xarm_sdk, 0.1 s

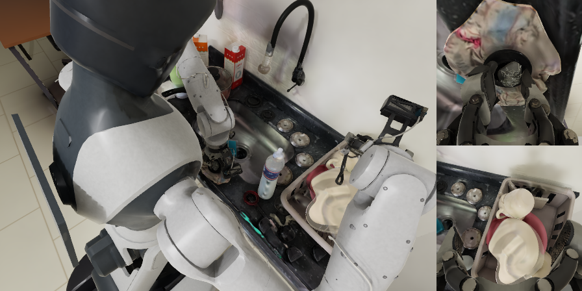R 459 -349 325, 80 23 -56, 27 -96 -1, 121. L 238 5 26, 0 0 -100, -97 26 0, 29. Camera -55 -353 777, 39 45 -81, 77 -64 1
right.set_servo_cartesian([459.3, -348.8, 324.9, -179.0, -56.3, 14.5])
right.set_gripper_position(850)
left.set_servo_cartesian([238.4, 4.8, 25.9, 179.9, -0.3, -104.8])
left.set_gripper_position(201)

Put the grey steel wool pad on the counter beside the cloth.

left.set_servo_cartesian([238.5, 4.8, 26.2, 179.9, -0.2, -104.8])
left.set_gripper_position(0)
